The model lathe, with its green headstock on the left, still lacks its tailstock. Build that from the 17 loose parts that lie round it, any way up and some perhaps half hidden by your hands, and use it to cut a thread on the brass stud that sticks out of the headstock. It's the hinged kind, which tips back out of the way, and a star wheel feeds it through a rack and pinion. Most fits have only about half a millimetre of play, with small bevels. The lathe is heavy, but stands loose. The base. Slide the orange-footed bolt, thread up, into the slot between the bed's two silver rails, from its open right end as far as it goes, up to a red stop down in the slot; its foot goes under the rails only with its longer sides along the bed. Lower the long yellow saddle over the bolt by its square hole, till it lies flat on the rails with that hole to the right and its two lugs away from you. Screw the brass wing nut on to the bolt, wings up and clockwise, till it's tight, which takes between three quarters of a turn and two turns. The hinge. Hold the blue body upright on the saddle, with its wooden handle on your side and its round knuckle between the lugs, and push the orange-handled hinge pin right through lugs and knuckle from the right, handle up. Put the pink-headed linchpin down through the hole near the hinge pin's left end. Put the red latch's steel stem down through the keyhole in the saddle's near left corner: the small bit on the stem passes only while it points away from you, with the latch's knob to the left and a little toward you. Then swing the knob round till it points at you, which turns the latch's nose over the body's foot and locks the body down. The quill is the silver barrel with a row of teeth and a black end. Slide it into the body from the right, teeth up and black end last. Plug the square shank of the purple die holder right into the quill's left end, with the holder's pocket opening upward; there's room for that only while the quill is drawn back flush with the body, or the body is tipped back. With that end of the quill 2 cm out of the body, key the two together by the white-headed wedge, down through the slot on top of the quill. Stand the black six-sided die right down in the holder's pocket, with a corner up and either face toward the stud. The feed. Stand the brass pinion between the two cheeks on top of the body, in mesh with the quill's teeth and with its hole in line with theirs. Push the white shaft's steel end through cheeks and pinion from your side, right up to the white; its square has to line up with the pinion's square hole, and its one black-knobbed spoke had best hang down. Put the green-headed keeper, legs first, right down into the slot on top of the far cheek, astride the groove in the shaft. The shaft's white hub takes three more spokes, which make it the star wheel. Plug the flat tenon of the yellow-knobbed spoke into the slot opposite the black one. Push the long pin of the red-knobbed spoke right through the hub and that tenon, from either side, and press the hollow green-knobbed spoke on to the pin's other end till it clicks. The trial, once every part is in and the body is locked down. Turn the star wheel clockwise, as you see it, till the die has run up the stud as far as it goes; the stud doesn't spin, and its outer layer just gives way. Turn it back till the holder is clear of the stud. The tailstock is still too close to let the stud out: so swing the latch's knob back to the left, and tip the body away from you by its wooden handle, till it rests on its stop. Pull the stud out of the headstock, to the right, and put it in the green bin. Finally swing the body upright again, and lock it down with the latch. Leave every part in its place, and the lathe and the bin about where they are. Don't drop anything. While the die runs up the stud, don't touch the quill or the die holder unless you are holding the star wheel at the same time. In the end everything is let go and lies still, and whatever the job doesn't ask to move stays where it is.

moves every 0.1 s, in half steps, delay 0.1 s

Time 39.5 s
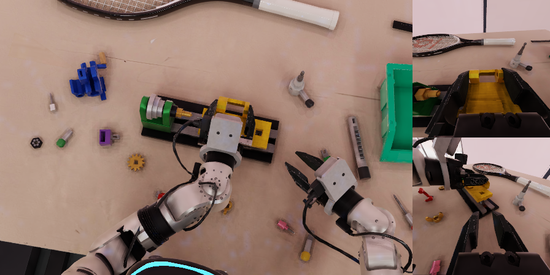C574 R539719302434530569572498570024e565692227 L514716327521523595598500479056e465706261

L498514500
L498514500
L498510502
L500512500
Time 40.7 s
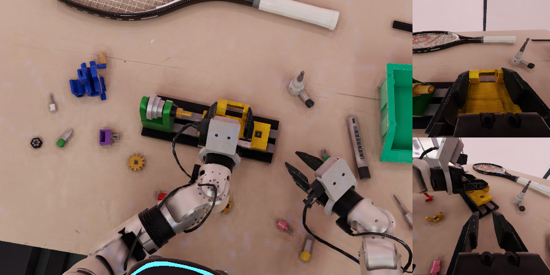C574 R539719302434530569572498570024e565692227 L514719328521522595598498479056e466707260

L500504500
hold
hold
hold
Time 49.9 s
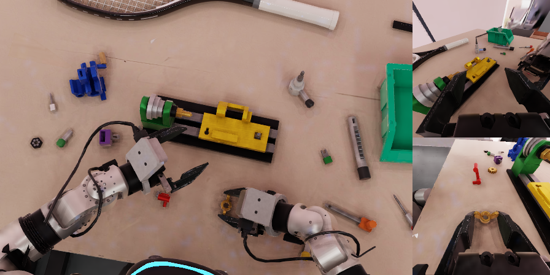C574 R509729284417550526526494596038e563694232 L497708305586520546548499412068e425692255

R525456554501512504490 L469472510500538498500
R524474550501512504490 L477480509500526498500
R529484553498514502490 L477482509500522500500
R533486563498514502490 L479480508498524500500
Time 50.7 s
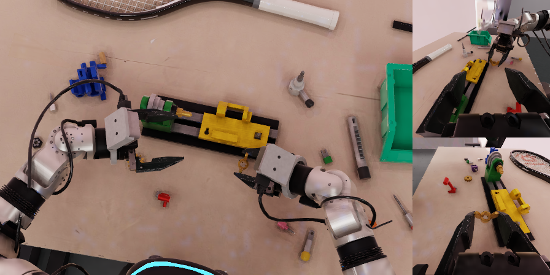C574 R517720304421549537539493592038e562691242 L491702307597520514515498401068e424686262

R528488549500512502490 L495494505
R524490540500510502490 L497494505
R524492536500510500490 L497494505
R521492534502508500490 L497496505
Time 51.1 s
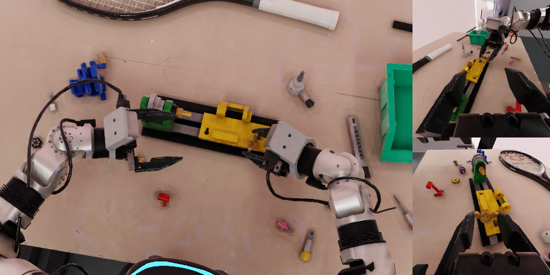C574 R521719311422548541544494590038e560690247 L491702307597520514515498401068e424686262

R518492529502508500490 L497496505
R515492525502506500490 L498498502
R512492518
R509500513
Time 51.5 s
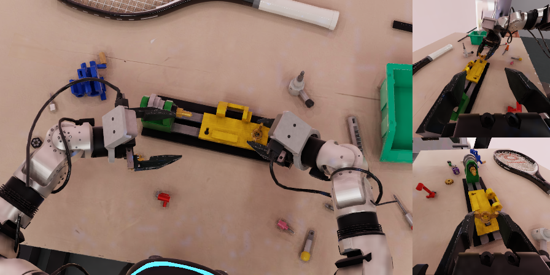C574 R522719315424548543546494588038e558689250 L490701307597520515516498401068e424686262

R505506507
R503510505
R505508505
R505504503
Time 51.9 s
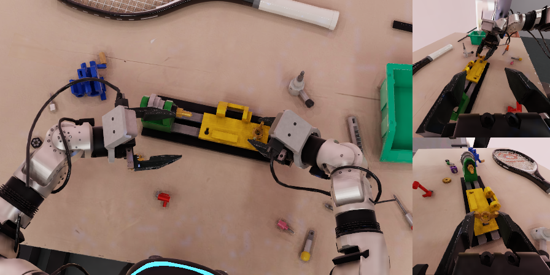C574 R523720316424548544547493588038e557690250 L490701307597520515516498401068e424686262

R504502501
hold
hold
hold
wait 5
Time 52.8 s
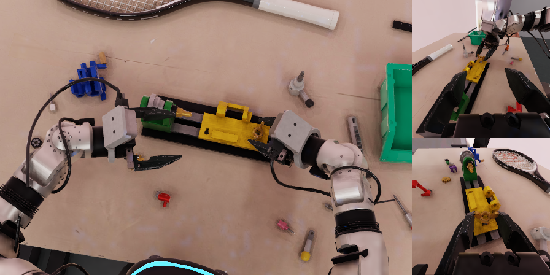C574 R523721316424548544547493588038e557690251 L490701307597520515516498401068e424686262

R502502502
R504504501
R502504502
hold
R496502501
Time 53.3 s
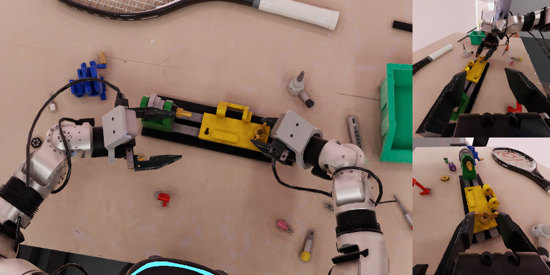C574 R524722316425548545547493588038e557690251 L490701307597520515516498401068e424686262

R494506501
R494510501
R498512500
R498510500
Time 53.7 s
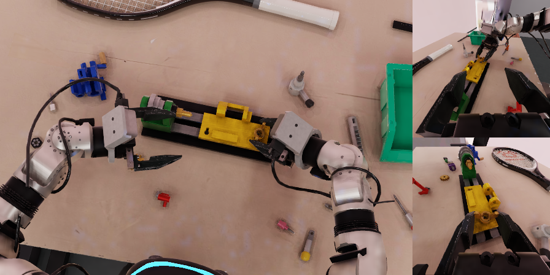C574 R524723316424548545547493588038e556691251 L490701307597520515516498401068e424686262

R498510500
R496512501
R498512500
R498508500
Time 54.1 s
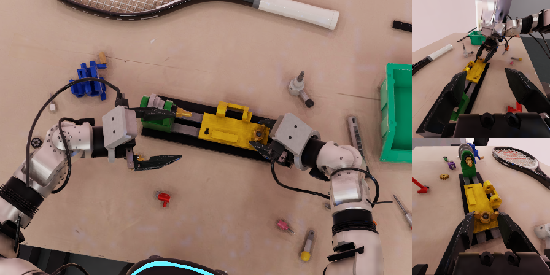C574 R524724316424548544547493588038e555691251 L490701307597520515516498401068e424686262

hold
hold
hold
hold
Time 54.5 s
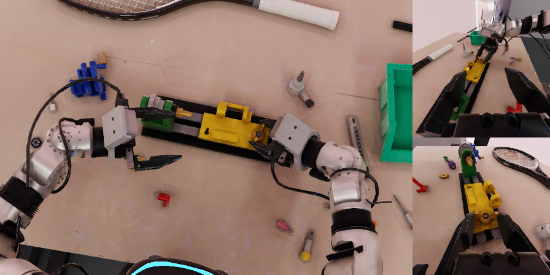C574 R523725316424547544547493588038e555691252 L490701307597520515516498401068e424686262

hold
hold
R500500500
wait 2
R500498498
R502496498
R502496498
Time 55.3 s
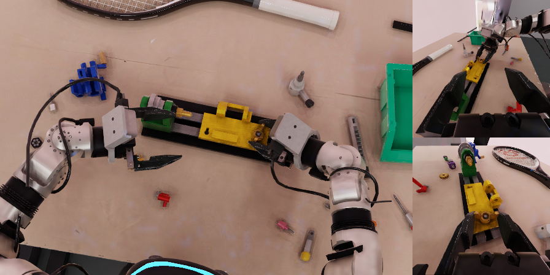C574 R523725316424548544547493588038e555691252 L490701307597520515516498401068e424686262

hold
hold
hold
hold
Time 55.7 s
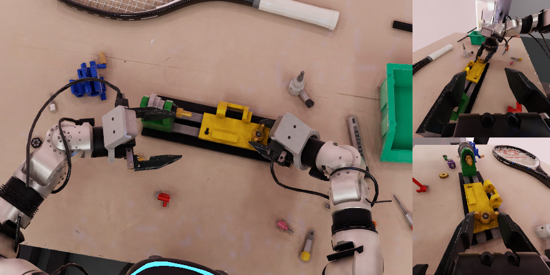C574 R523725316424548544547493588038e555691252 L490701307597520515516498401068e424686262

hold
hold
R500502498
R497504496500498500490
R497504496
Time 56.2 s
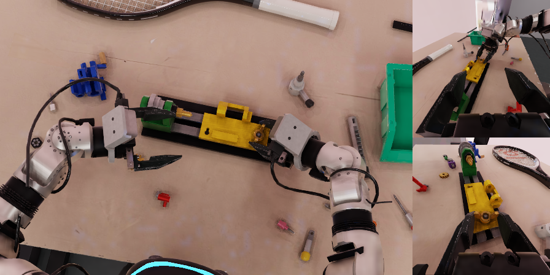C574 R524725316424548544547492588038e555691251 L490701307597520515516498401068e424686262

R497504496
R499504496
R497504496
R499504496
R497504496
R497504496
R499504496
R500504498
R500504498
R498504498
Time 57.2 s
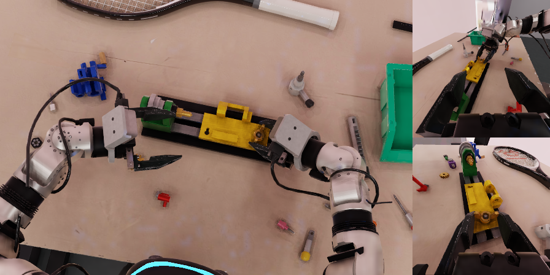C574 R524725315424548544546492588038e556691251 L490701307597520515516498401068e424686262

R498502498
hold
hold
hold
